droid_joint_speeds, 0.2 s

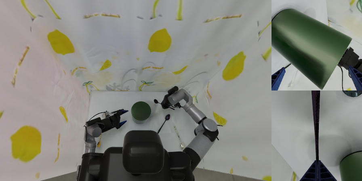R joints -60 -60 54 -83 -81 67 53, 459 -228 122, 14 14 -98, -93 35 -8, 4. L joints 5 18 3 -126 67 70 28, 337 71 183, 49 -73 -48, 56 -16 81, 103. Camera 54 6 1299, 41 -1 -91, -1 -100 1

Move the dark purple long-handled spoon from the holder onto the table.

[0.07, 0.11, 0.16, 0.16, 0.32, -0.11, 0.28, 1.00, 0.05, 0.03, -0.02, 0.20, 0.27, -0.18, -0.25, 0.00]
